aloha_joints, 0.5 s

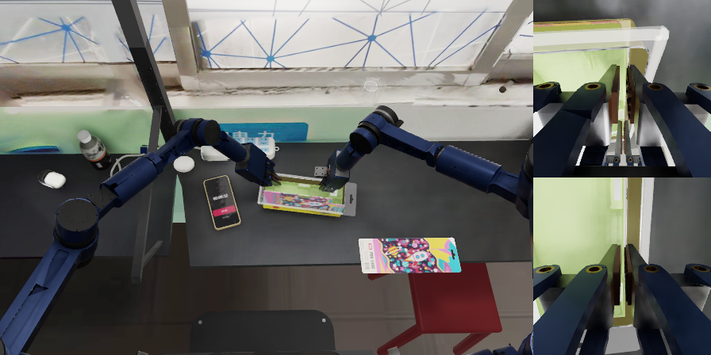R joints -9 62 -62 96 59 -36, 538 -181 42, 14 13 -98, 98 -14 12, 3. L joints 11 94 -20 50 -53 80, 556 -40 42, 4 -52 -86, 98 -14 13, 6. Camera -18 16 1183, 46 -2 -89, -2 -100 2
[0.189, 1.634, -0.351, 0.868, -0.925, 1.403, 0.07, -0.156, 1.089, -1.077, 1.683, 1.032, -0.636, 0.04]

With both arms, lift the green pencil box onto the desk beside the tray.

[0.189, 1.638, -0.346, 0.870, -0.922, 1.400, 0.00, -0.153, 1.089, -1.078, 1.683, 1.032, -0.637, 0.00]
